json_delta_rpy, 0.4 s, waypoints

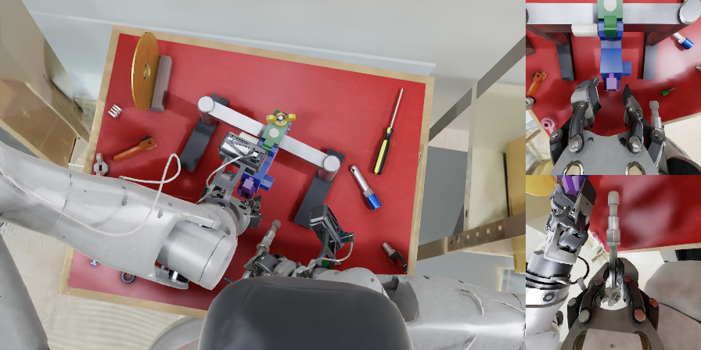R 214 47 167, 19 62 -76, -56 -57 -61, 13. L 332 80 114, 45 -19 -87, -33 -94 3, 38. Camera 179 26 1255, 16 2 -99, 13 -99 0

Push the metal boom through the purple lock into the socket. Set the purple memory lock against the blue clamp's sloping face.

{"right": {"position": {"x": 0.1, "y": 0.0, "z": 0.0}, "grip": 0.00}, "left": {"position": {"x": 0.0, "y": 0.0, "z": 0.2}, "rotation": {"roll": 0.1, "pitch": -0.1, "yaw": 0.0}, "grip": 0.00}}
